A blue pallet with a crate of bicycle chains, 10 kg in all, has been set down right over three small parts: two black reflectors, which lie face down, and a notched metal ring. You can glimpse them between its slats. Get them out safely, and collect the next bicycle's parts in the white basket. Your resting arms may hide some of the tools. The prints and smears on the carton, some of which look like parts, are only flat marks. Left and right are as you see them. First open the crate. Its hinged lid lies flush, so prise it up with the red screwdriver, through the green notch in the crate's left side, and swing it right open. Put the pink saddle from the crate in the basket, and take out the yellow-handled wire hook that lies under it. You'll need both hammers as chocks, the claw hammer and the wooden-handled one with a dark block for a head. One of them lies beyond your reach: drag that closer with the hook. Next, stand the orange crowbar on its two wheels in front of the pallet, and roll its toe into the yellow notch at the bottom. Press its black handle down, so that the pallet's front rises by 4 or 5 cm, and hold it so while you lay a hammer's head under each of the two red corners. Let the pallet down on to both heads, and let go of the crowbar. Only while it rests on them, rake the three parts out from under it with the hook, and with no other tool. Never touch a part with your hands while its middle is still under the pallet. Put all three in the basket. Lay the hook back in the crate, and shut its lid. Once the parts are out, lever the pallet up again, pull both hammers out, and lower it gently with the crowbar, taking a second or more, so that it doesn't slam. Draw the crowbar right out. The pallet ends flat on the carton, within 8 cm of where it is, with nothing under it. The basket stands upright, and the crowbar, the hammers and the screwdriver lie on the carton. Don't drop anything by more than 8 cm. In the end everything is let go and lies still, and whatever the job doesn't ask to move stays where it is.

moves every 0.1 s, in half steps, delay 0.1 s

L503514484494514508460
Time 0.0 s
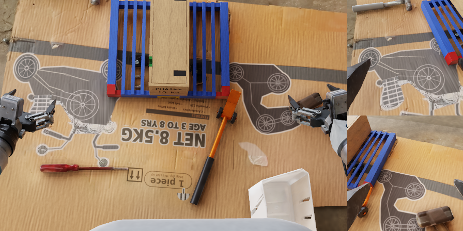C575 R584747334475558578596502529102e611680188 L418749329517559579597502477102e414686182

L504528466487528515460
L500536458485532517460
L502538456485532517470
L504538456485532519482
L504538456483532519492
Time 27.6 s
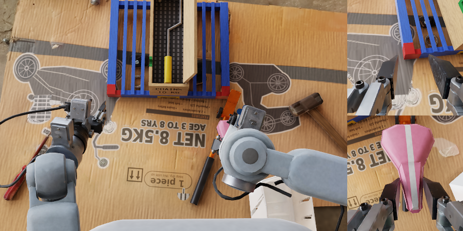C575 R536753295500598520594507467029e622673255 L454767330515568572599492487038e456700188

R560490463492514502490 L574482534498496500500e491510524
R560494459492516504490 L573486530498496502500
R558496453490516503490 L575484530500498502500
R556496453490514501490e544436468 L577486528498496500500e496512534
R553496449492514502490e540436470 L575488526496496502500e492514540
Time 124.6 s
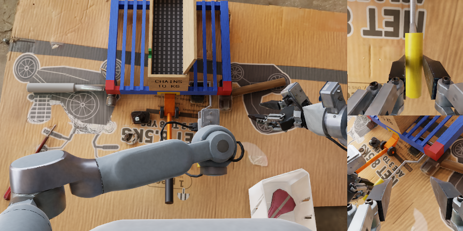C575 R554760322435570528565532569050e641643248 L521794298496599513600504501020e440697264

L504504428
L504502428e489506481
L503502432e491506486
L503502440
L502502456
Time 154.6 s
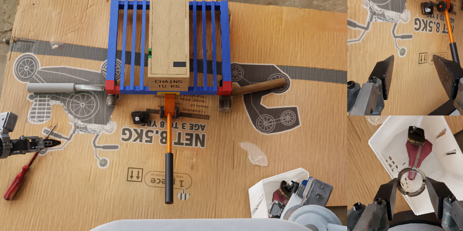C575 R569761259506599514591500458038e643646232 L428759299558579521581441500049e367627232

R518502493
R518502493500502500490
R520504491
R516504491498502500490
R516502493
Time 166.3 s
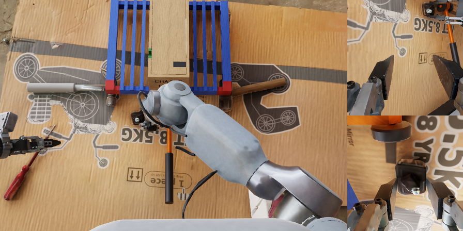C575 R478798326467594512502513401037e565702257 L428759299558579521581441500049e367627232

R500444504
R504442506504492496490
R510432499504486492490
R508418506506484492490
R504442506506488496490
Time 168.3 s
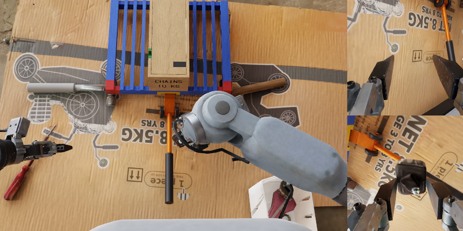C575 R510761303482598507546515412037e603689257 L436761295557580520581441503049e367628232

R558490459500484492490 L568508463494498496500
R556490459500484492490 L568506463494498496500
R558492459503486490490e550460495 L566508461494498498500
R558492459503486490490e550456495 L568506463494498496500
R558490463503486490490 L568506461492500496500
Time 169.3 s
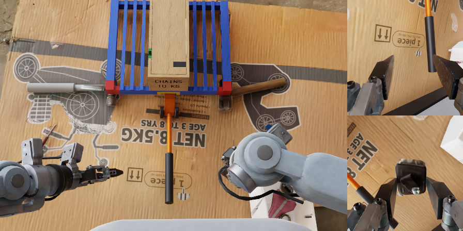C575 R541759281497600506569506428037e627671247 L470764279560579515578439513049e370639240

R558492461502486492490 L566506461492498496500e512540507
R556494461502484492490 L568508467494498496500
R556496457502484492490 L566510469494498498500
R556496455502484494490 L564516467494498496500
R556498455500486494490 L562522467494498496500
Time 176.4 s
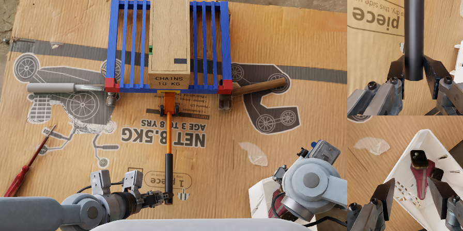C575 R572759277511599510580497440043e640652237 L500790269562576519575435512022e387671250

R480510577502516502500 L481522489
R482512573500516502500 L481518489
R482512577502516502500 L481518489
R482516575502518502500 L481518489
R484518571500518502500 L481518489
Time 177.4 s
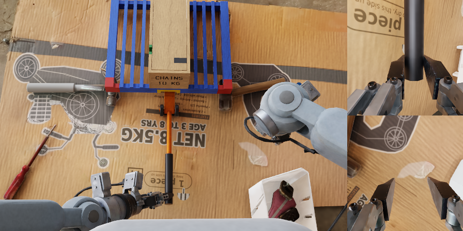C575 R562768311508600505559499419043e625669255 L500791269562576521575435510022e388672249

R482522569500520506500 L481518489
R484524569500520506500e466510544 L481518489
R484524571500520506500e466508546 L481518489
R487526567500518504500 L481518489
R485526567500520506500 L481518489
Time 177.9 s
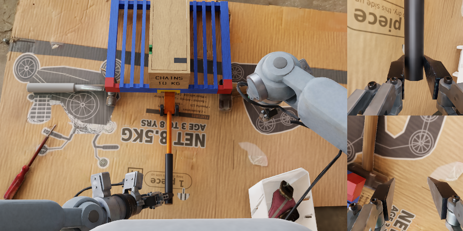C575 R558775327504600503544501410043e616674264 L500791269562576521575435510022e388672249

R483528565498520506500 L481518489
R487530565498520506500 L481518489
R490518540500512504500 L481518489
R496520532500510504500 L481518489
R490526534498510504500 L481518489
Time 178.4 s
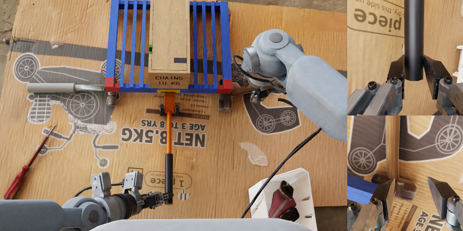C575 R554782341499600502530502405043e606679271 L500791269562576521575435510022e388672249

R488526533498510504500 L481518489
R493514522500506502500 L481518489
R497514512500504502500 L481518489
R495518510500504502500 L481518489
R494520508 L481518489
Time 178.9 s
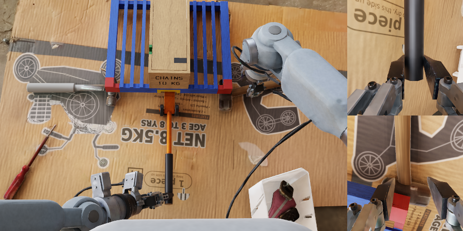C575 R553787345497600501525501403043e601681273 L500791269562576521575435510022e388672249

R494516504 L481518489
R494514504498502502500 L481518489
R496514504 L481518489
R496514506e484514495 L481518489
R496512506500502502500e484514493 L481518489
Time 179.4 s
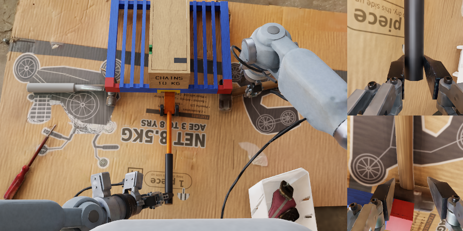C575 R553791347496600500523501403043e598682274 L500791269562576521575435510022e388672249

R492508498 L481518489
R498504498 L481518489
R494500500 L481518489
R494500500 L481518489
R494500500 L481518489
R494500500 L481518489
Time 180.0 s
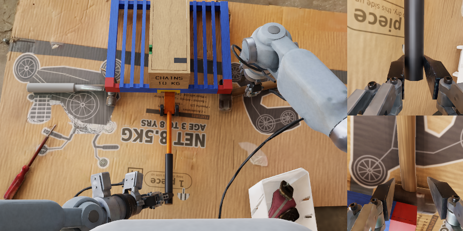C575 R553792347495600500522501402043e596684274 L500791269562576521575435510022e388672249

L481518489
L481518489
L481518489
L481518489
R498520502 L481518489
R496540504500502500500 L481518489
R496550502 L481518489
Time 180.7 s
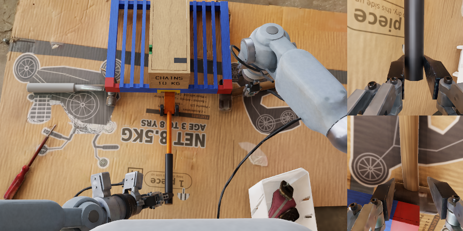C575 R551795348494600500522501402043e594685274 L500791269562576521575435510022e388672249

R500552500500504498500 L481518489
R502530498500502498460 L481518489
R504510496498500498460 L481518489
R504500500500500500469 L481518489
R502500504500500500476 L481518489
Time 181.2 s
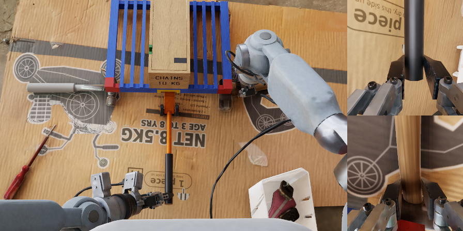C575 R551802347495600500520501402025e589686275 L500791269562576521575435510022e388672249

R502500504500500500476 L481518489
R504500502500500500476 L481518489
R522498499 L481518489
R540496494 L481518489
R552494493e531502476 L481518489
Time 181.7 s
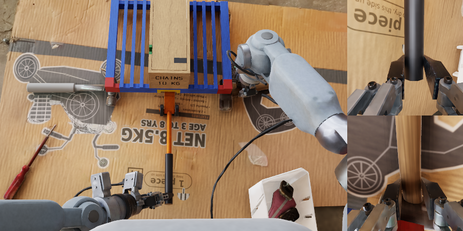C575 R553802347494600500521501402025e591686274 L500791269562576521575435510022e388672249

R548494494e525502477 L481518489
R530494496 L481518489
R526496497 L481518489
R524496501 L481518489
R522496501 L481518489
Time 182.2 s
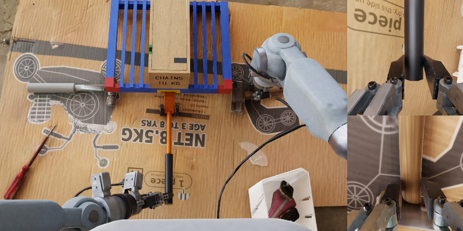C575 R560801345495600499521500402024e595686271 L500791269562576521575435510022e388672249

R522496503 L481518489
R522496503 L481518489
R522496503 L481518489
R520496503 L481518489
R512496503 L481518489
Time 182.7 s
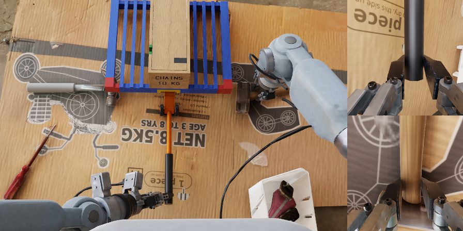C575 R564801344495600499521500402024e597686270 L500791269562576521575435510022e388672249

R508496502 L481518489
R506496504 L481518489
R506496504 L481518489
R506496504 L481518489
R506496504 L481518489
R502496504 L481518489
R500498504 L481518489
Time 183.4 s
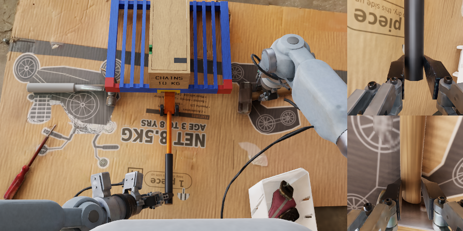C575 R565801344495600499521500402024e598686270 L500791269562576521575435510022e388672249

R500498504 L481518489
R500498504 L481518489
R500500504 L481518489
R500504502 L481518489
R498504502502500500519 L481518489
R498504500502500500519 L481518489
R496504498500500500517 L481518489
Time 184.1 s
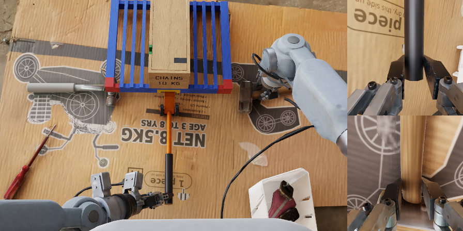C575 R566801345495600500521502402031e598685270 L500791269562576521575435510022e388672249

R500506492498500500505 L481518489
R500506492 L481518489
R501506490 L481518489
R498506492 L481518489
R491466484500496500500 L481518489
R483426477504490502500 L481518489
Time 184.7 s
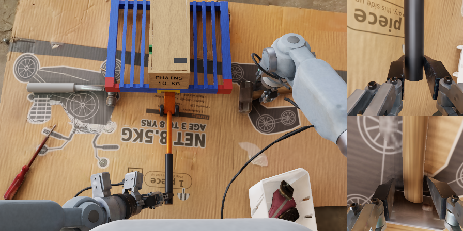C575 R565800345495600500521501402042e599685269 L500791269562576521575435510022e388672249

R469430474510482507500 L481518489
R456454464512476509500 L481518489
R448474451512474509500 L481518489
R451482449512474507500 L481518489
R451486447512474507500 L481518489
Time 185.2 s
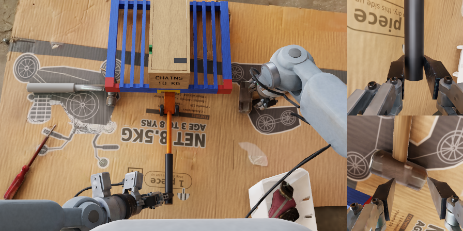C575 R557788337490599507536511408042e611683260 L500791269562576521575435510022e388672249

R449490445512474509500e522504453 L481518489
R451492445512474509500e518504455 L481518489
R449490445512476509500 L481518489
R453488448512476507500 L481518489
R451490445512474507500 L481518489
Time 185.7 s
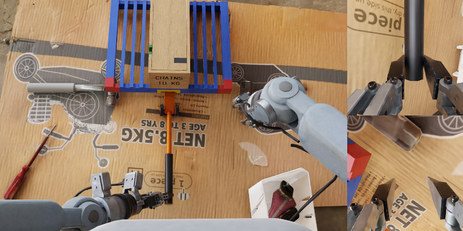C575 R545785325481597515555523420042e616682250 L500791269562576521575435510022e388672249

R451492445512474507500 L481518489
R451492445510474507500 L481518489
R451492445510474509500 L481518489
R453490446512474509500 L481518489
R455492444510476507500 L481518489
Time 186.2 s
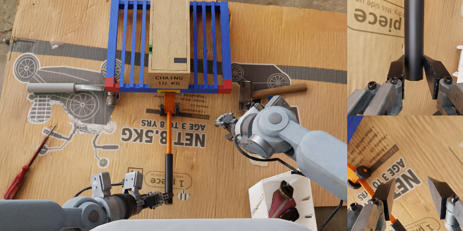C575 R533783313471593520570535438042e620681244 L500791269562576521575435510022e388672249

R451492443510476507500e505502474 L481518489
R451490445512474507500e505502474 L481518489
R451490443510476509500 L481518489
R453490446510476509500 L481518489
R453492446510474507500 L481518489
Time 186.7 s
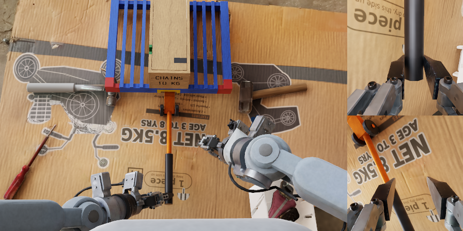C575 R520780299459589522579546461042e622680239 L500791269562576521575435510022e388672249

R453494444510474507500 L481518489
R453494446510476509500 L481518489
R474498465506486504500 L481518489
R477504471506488502500 L481518489
R471506473508486504500 L481518489
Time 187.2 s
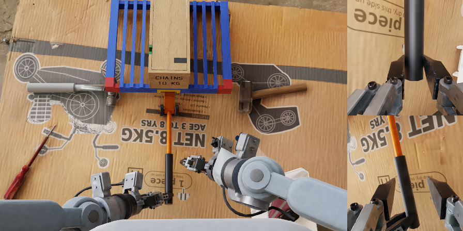C575 R511779290452585522582552478042e622680237 L500791269562576521575435510022e388672249

R466508466504486504500 L481518489
R481508479502490502500 L481518489
R486512491502494502500 L481518489
R492518498502496502500e490512491 L481518489
R490516495e488512491 L481518489
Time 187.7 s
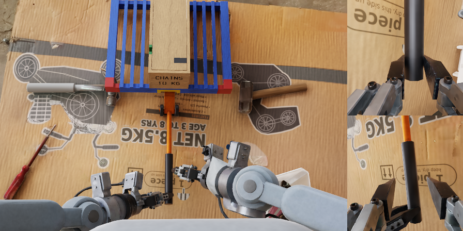C575 R505781285448583520583555487042e621682237 L500791269562576521575435510022e388672249

R492516496502498500500 L481518489
R492514498 L481518489
R492514496500496500500 L481518489
R492514496 L481518489
R494510500502498502500 L481518489
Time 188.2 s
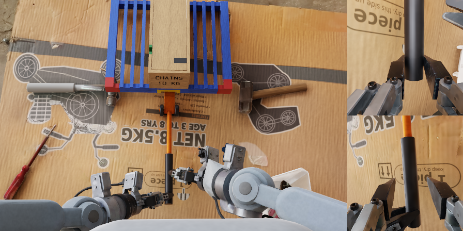C575 R503785284447583519583555490042e618684236 L500791269562576521575435510022e388672249

R496504502 L481518489
L481518489
L481518489
L481518489
L481518489
L481518489
L481518489
L481518489
R492512504 L481518489
R484524505 L481518489
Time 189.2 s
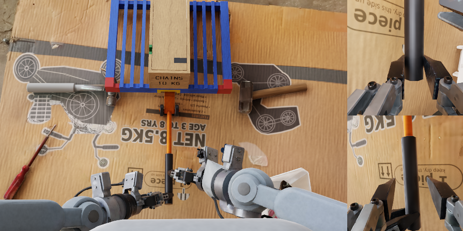C575 R503786284446582520582556491042e618685236 L500791269562576521575435510022e388672249

R484526505 L481518489
R494514506 L481518489
R496512508 L481518489
R492512508502500500500 L481518489
R490512505 L481518489
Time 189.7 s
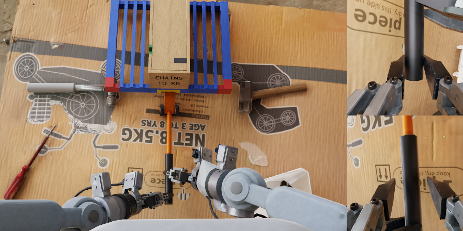C575 R499791285446582520582556491042e614688237 L500791269562576521575435510022e388672249

R494512506 L481518489
R494512506 L481518489
R494512506 L481518489
R494508504 L481518489
R498504506502500498460 L481518489
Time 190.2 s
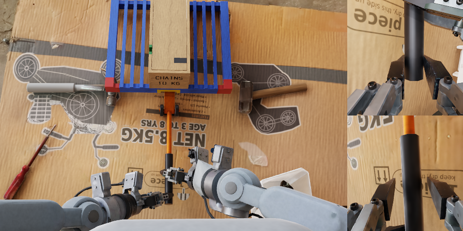C575 R498794285446582520582556491042e611690238 L500791269562576521575435510022e388672249

R500500506502500498460 L481518489
R500498502500500500470 L481518489
R500498502500500500478 L481518489
R500498502500500500478 L481518489
R500498502500500500478 L481518489
L481518489
L481518489
L481518489
L481518489
L481518489
L481518489
L481518489
L481518489496500504490
R506506496500500498490 L484514491496500504490
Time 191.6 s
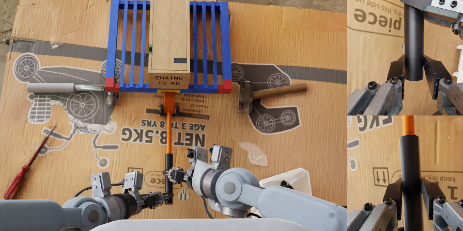C575 R498794286447582520583556492024e611690238 L500791269563575520575435510022e388672249

R514516491498500496490 L490510495498498506490
R519522485496498494490 L494506498500500504490
R525528481494498494490 L498500500500500500490
R525528483496500494490 L498502500500500500523
R523528483496500494490 L498502500500500500523
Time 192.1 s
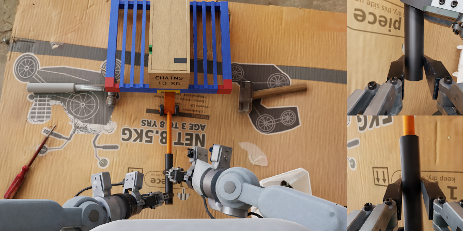C575 R498794286447582520583556492024e611690238 L500791269562576520576435511023e388672249

R523528483496500492490 L498500500500500500520
R525528483496500492490 L504496498500500498506
R525526483496500494490 L504496496
R525526483496500494490 L504496496
R525528483496500492490 L502496496
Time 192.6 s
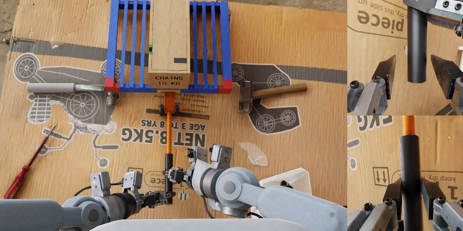C575 R497794286447582520583556492024e611690238 L500791269562576521576436511044e387671249

R525528483496500492490 L488472503500496502500
R525528483496500492490 L474448509498492504500
R525528483496500494490 L477442515498492502500
R525528483496500494490 L478454535498484506500
R525528483496500492490 L467466548495474512500
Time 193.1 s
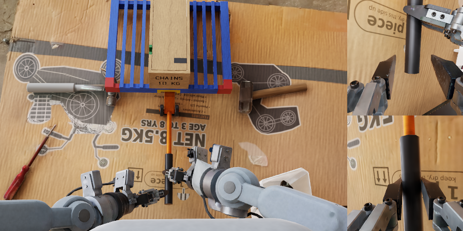C575 R497794286447582520583556492024e611690238 L494784271557579523577439517044e383666247

R525528483496500492490 L467472560495472512500e489488485
R525528483496500492490 L467478562495472512500e493494488
R525528483496500492490 L465486562493470512500
R525528483496500492490 L467488560491470512500
R525528483496500494490 L467490566491470510500
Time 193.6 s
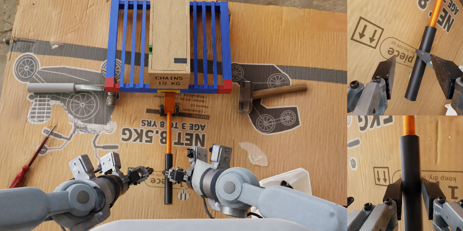C575 R497794286447582520583556492024e611690238 L482780285538588530576452544044e381663246

R525530483496500494490 L470488571493472510500
R525530483496500492490 L464490570493472510500
R527530483496500492490 L464490570492472508500
R527528483496500492490 L462490570490470507500
R527528483496500492490 L464488572492470508500e512514509
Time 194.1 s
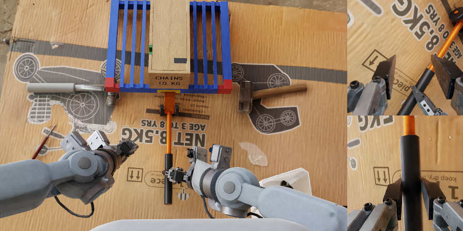C575 R497794286447582520583556492024e611690238 L474779299524593529567463565044e382664249

R527528483496500492490 L464486572492472508500e512516509
R527528483496500492490 L463490566490472505500
R527528483496500494490 L462490568490472503500
R527530483496500494490 L460486572492472504500
R527530483496500492490 L460488572492472502500
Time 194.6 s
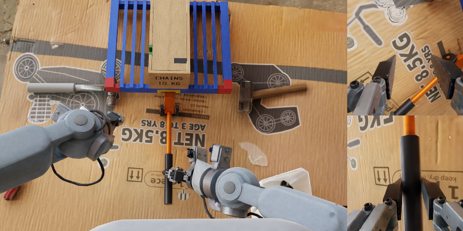C575 R497794286446582520583556492024e611690238 L464776314512597523549474583044e385666253

R527530483496500492490 L460490570490472501500e520522509
R525530483496500492490 L458494572490472501500e526530507
R527530483496500492490 L462500568490470499500
R527530483496500492490 L459508564488472499500
R527530483496500492490 L458506568488474499500
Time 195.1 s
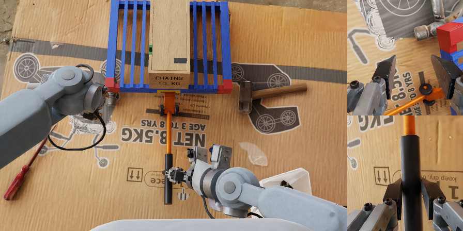C575 R497794286446582520583556492023e611690238 L455776329506599515528484595044e390671257

R527530483496500492490 L456512568488474499500e543536518
R527530483496500492490 L459518566488474497500e553544517
R527530483496500492490 L476516535492482496500
R527530483496500492490 L477522527492484500500
R527530483496500492490 L483526527490486499500
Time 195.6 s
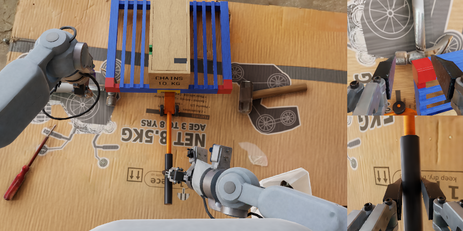C575 R497794286446582520583556492023e611690238 L446779342505600506509493599044e399677262

R527530483496500492490 L482524535492486498500e545524522
R527530483496500492490 L483512523496490500500e532522506
R527530483496500492490 L494518508496494498500
R527530483496500492490 L498522504496496498500
R527530483496500492490 L498522506
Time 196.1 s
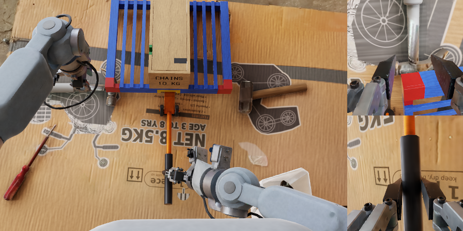C575 R497794286446582520583556492023e611690238 L443785347506600501502499600044e406681266

R527530483496500492490 L499514510
R527530483496500492490 L500512508500496500500e520514501
R527530483496500492490 L500512508e522514501
R527530483496500492490 L504514502498496498500
R527530483496500492490 L500514502
